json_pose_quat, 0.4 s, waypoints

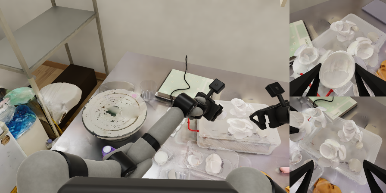R 487 -401 254, 64 29 -71, 42 -91 1, 90. L 547 -241 222, 49 -62 -61, -78 -62 1, 59. Camera -92 -7 906, 71 5 -70, 4 -100 -3
{"right": {"position": [0.487, -0.401, 0.254], "rotation": [0.077, -0.903, -0.199, -0.372], "gripper": 0.090}, "left": {"position": [0.547, -0.241, 0.222], "rotation": [0.195, 0.811, -0.388, 0.393], "gripper": 0.059}}

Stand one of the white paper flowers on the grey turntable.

{"right": {"position": [0.488, -0.401, 0.256], "rotation": [0.077, -0.903, -0.200, -0.373]}, "left": {"position": [0.628, -0.154, 0.255], "rotation": [0.193, 0.806, -0.336, 0.447], "gripper": 0.055}}
